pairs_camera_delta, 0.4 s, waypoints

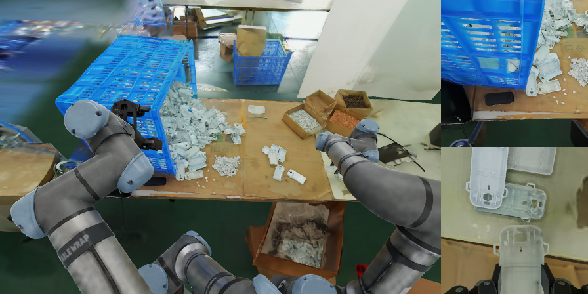R 585 111 1086, -2 62 78, 12 78 -62, 44. L -256 2 709, 1 18 98, 100 4 -1, 88. Camera 982, 2 -63 -78

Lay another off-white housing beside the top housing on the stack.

R: position x=+100 y=+33 z=+21 rotation rx=-0.2 ry=+6.2 rz=+7.7 grip=-40
